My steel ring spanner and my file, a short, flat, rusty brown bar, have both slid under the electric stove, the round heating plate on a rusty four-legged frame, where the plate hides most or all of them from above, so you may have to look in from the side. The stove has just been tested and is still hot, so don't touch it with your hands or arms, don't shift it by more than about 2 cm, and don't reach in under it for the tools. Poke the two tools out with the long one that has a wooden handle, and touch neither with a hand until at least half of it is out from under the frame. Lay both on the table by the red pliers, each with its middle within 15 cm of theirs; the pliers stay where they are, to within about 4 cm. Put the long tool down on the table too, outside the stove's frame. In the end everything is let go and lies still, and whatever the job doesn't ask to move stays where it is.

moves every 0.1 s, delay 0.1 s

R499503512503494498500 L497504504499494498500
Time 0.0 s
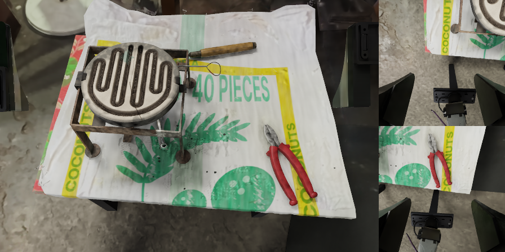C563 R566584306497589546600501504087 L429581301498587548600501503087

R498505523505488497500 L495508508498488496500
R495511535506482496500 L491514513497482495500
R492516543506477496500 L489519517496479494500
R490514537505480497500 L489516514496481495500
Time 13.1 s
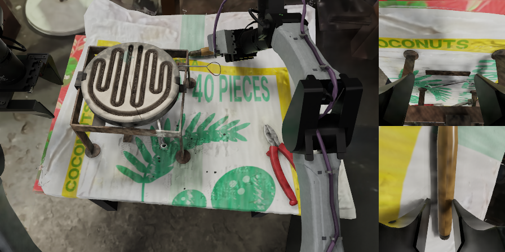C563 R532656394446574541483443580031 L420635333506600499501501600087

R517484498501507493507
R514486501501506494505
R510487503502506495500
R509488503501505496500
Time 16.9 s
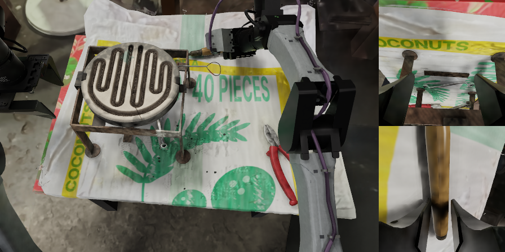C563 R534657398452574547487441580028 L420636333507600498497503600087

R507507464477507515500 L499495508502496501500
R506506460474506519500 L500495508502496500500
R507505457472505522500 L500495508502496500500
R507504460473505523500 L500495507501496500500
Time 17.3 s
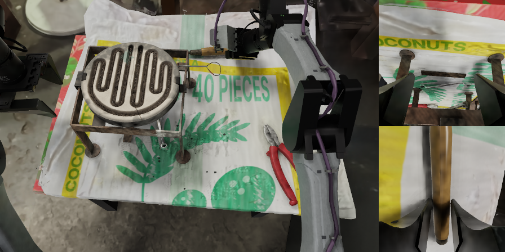C563 R535657392445574539498452588028 L420636334507600498494502600087

R506502467476504525500 L500495506501497501500
R503502472479504526500 L500495505
R501500475481504527500 L501495502
R500498475483504527500 L501495502
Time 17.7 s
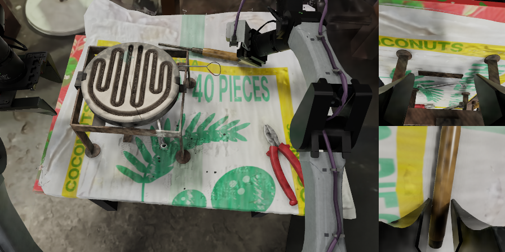C563 R538657386432566530511469594028 L420636335506600499492502600087

R499498478484504528505 L501495502
R499498479485504528505 L502496501
R500498479486505526500 L502497500
R500499479488505522500 L503499498
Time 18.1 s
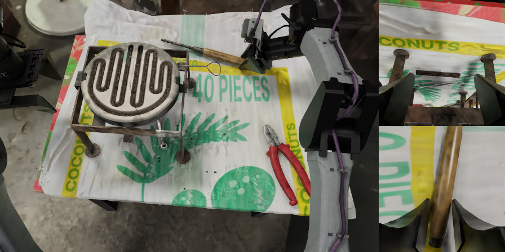C563 R539656382418550527521482596031 L420635337506600501491500600087

R500500479488504518500 L502499497
R500500485490503511500 L501500496
R500501487491503509500 L501500497
R501502485491503508500 L500500498
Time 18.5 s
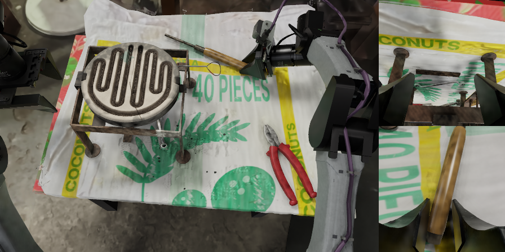C563 R539656379413541527526491596032 L420635336506600500491501600087

R502504483491503509500
R502504483490503508500
R502504486491503505500
R502504488492503503500
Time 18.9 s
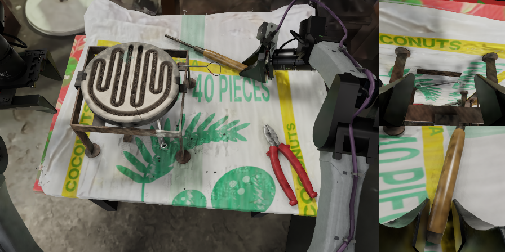C563 R539656377410534528528495596032 L420635336506600499491501600087

R502504489493502501500
R502504490493502500500
R502504490493501500500
R502504490493501500500
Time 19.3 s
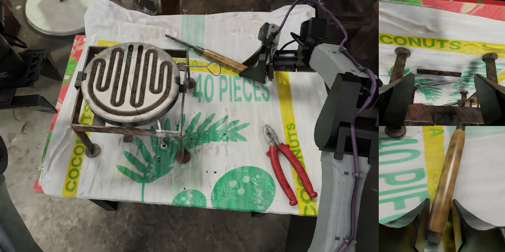C563 R539656377410533528528496596032 L420635336506600499491501600087

R502504490494501500500
R502504491494501500500
R502504493494501500500
R502503495495501499500
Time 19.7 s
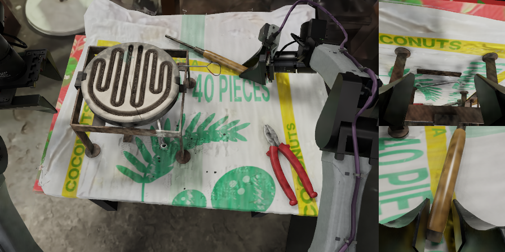C563 R539656376410533527528499596032 L420635336506600499491501600087

R502503496496501499500
R503503497497501499500
R502503498
R502503498
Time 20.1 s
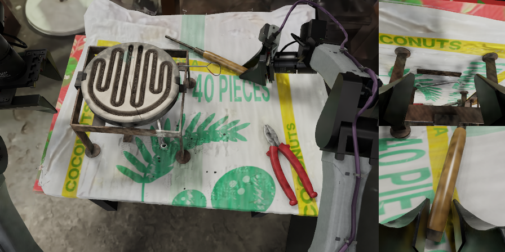C563 R539657375410533527529501596032 L420635336506600499491501600087

R502503498
R502502499
R505499503499509499500
R507494508500517499500
R508494508501522499500
R509494516503523498500
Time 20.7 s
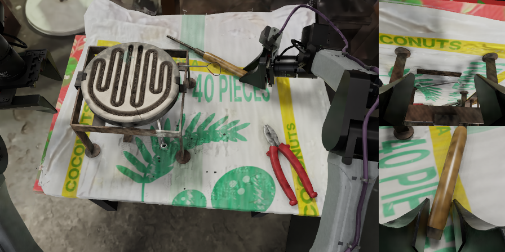C563 R539656371412534534538506592032 L420635336506600499491501600087

R507497516505516498487
R505500515505509497487
R503500513505505497472
R502501510505503497475
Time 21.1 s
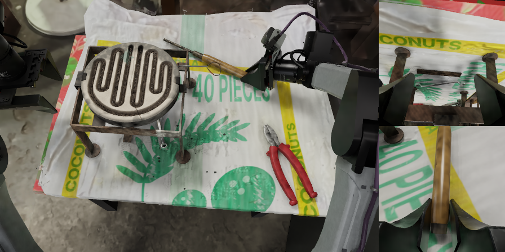C563 R540656372416534542547507588025 L420635336506600499491501600087

R503501510505503497476
R503502509504502497476
R502497509505502496490
R502493508505501496490
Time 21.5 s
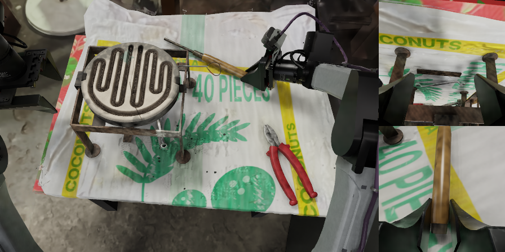C563 R540656372416534543548508588025 L420635336506600499491501600087

R511491499505502495490
R519488490505502494490
R526484480504502493490
R533481475504502494490
R533479475505501495490
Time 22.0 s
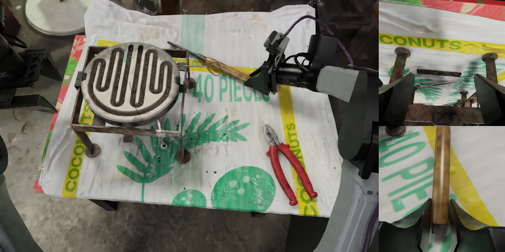C563 R546656365420540544551508585025 L420635336506600499491501600087

R531475475506500495490
R529472475508498496490
R525470478509497496490
R525468477510497497490
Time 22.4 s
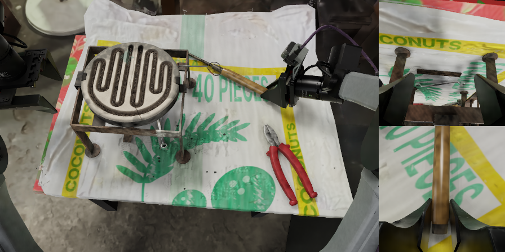C563 R556656355423546545555510583025 L420635336506600499491501600087

R525466477511497497490
R522465479511496498490
R522464478512496498490
R520463476513495498490
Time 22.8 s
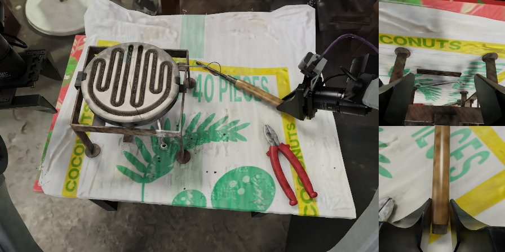C563 R565654345426550545557510582025 L420635336506600499491501600087

R516465477512495499490
R514464476512496499490
R512466473512496499490
R508468475512496499490
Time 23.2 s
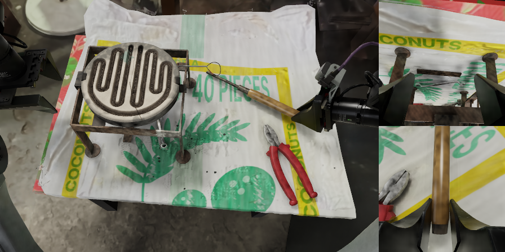C563 R571651333427552544557510582025 L420635336506600499491501600087

R500467474511497499490
R491468473511497499490
R489470480510497499490
R479470495511496500490
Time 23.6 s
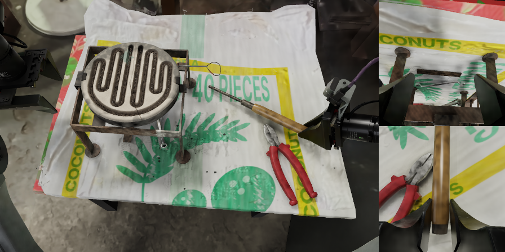C563 R570647321427554543556510582025 L420635336506600499491501600087

R470473506511496500490
R470476509510497501490
R465475521511496501490
R466474533512497501490
